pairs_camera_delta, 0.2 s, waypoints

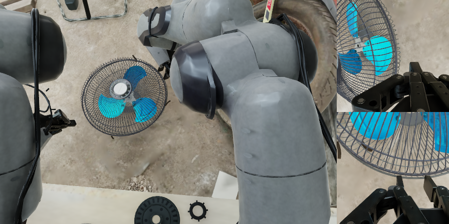R -18 -146 1053, -23 54 81, -51 -78 37, 36. L -337 39 990, 60 -1 80, -62 63 47, 0. Camera 989, -6 -40 -92

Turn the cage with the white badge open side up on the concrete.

R: position x=+0 y=-5 z=-2 rotation rx=-0.4 ry=+0.3 rz=+0.0 grip=-1 | L: position x=+28 y=-22 z=+10 rotation rx=-0.2 ry=-0.3 rz=-0.6 grip=+1
